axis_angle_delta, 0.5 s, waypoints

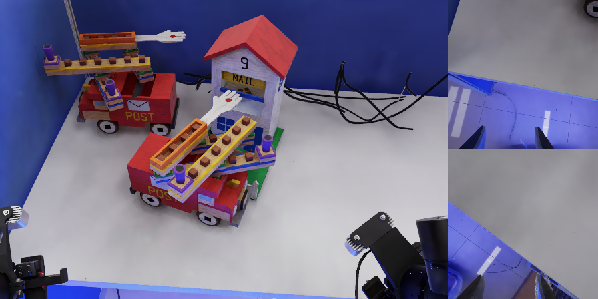R 257 -264 155, 54 8 -84, 52 -81 25, 37. L 263 259 158, 60 1 -80, 11 -99 7, 36. Camera 8 -6 701, 68 -4 -73, -2 -100 3

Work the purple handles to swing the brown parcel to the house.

right position: -0.3 -1.4 -0.3; rotation: -0.38 -0.37 -0.84 6.0; gripper: 3.7
left position: -0.9 0.4 -0.6; rotation: -0.59 0.72 0.36 2.0; gripper: 3.7
